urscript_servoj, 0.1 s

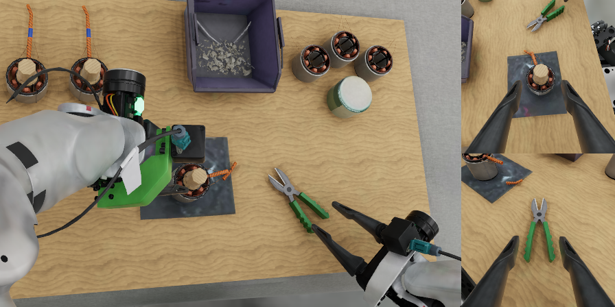R joints -46 -63 111 -12 65 -24 -34, 200 -159 61, 69 55 -46, 62 -78 0, 40. L joints -92 33 -128 11 -58 -29 -19, 261 48 121, -9 -79 -61, -99 11 0, 40. Camera 161 202 712, 18 -33 -93, -10 -94 32
servoj([-0.8096, -1.1022, 1.9363, -0.2063, 1.1423, -0.4143, -0.5857]) # right
rq_move(6) # right
servoj([-1.5971, 0.5761, -2.2353, 0.1884, -1.0206, -0.5021, -0.3261]) # left
rq_move(7) # left

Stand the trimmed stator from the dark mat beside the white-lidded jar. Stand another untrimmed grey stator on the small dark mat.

servoj([-0.8093, -1.1032, 1.9363, -0.2072, 1.1413, -0.4139, -0.5848]) # right
rq_move(1) # right
servoj([-1.5931, 0.5779, -2.2263, 0.1851, -1.0620, -0.4640, -0.3141]) # left
rq_move(1) # left
